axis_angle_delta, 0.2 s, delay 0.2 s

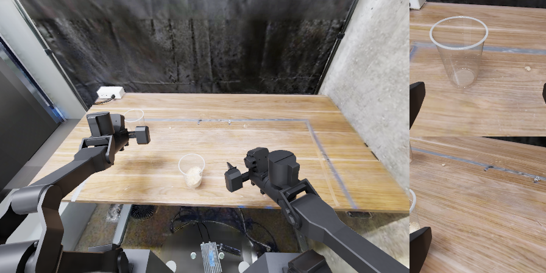R 293 -108 171, 83 41 -39, 44 -90 -1, 86. L 425 304 173, 89 6 -46, 7 -100 1, 86. Camera -50 -1 642, 69 2 -72, 2 -100 -1

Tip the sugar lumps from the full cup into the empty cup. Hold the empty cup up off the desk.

right position: -4.3 7.6 -5.5; rotation: 0.27 -0.45 0.85 17.8
left position: 4.1 2.4 -5.1; rotation: 0.13 -0.93 0.33 10.9; gripper: 8.6
